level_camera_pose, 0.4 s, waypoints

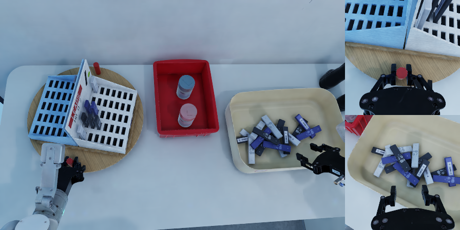R 441 728 183, -35 77 54, 84 0 54, 46. L -197 795 160, 2 67 74, 100 -1 -2, 17. Camera 868, 9 93 36, 100 -10 0
R610682296465577554584500554046 L451699290502567574600499498017

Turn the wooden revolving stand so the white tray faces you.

R610682296466577554585500553045 L436699295508567574599500490016
